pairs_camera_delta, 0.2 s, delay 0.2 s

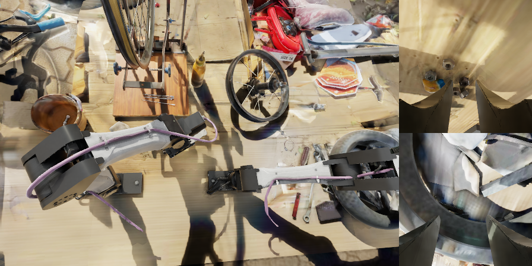R 651 124 693, 21 15 96, 29 93 -21, 59. L -110 61 720, -2 20 98, 52 84 -16, 28. Camera 712, 12 -26 -96

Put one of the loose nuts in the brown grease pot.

R: grip=-1 | L: position x=-1 y=+0 z=+2 grip=-28
